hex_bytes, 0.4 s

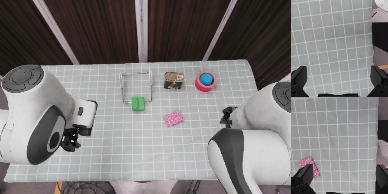R 251 623 131, 2 100 1, -2 1 -100, 85. L -221 618 146, -1 100 -6, -10 -6 -99, 85. Camera 907, -1 92 40, 100 1 0

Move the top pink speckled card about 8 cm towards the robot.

6E669C9947F67F574A000800800800800800800006
